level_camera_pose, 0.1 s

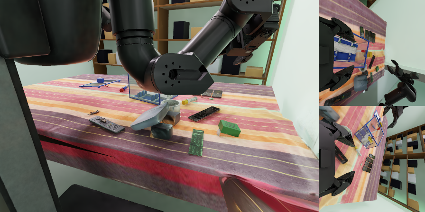R 254 99 692, -7 58 81, 100 3 6, 92. L -53 78 927, 70 62 -35, -42 -3 -91, 92. Camera 321, 0 38 93, 100 0 0
R564525423493558581600503506092 L487519482570562465458497409092

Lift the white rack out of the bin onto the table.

L489525481556575465449498414092
